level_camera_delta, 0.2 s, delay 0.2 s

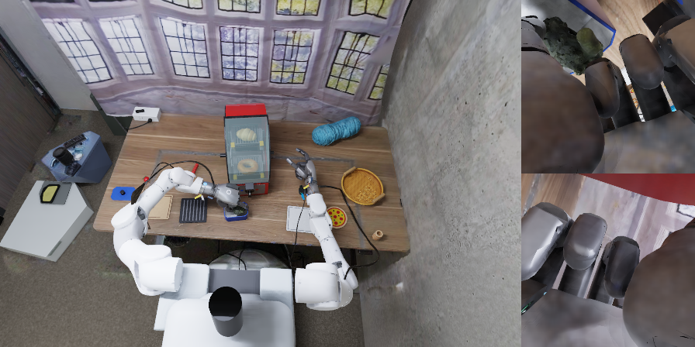R 172 1194 810, -84 -7 54, -47 -40 -79, 95, tips -58 -112 235, -58 -227 235, -15 -137 142, 7 -135 145, 23 -142 130. L -78 1301 591, 29 96 3, 95 -29 12, 55, tips -41 133 233, -42 202 234, -12 139 145, 10 140 147, 28 145 133. Camera 1350, 2 86 52, 100 -2 0

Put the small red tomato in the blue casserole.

L501501500500500500515t498494500i499503500
